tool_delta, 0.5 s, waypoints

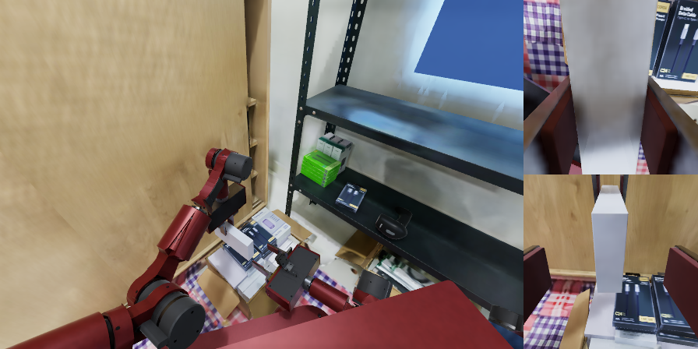R 5 607 336, -76 21 61, 63 0 78, 66. L -119 605 438, 0 100 0, 63 0 77, 28. Base. Head -14 40. Camera 1088, 0 64 77, 100 0 0

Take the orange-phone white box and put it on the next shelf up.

R500499516500500500499 L501499502500500499472 B500500500
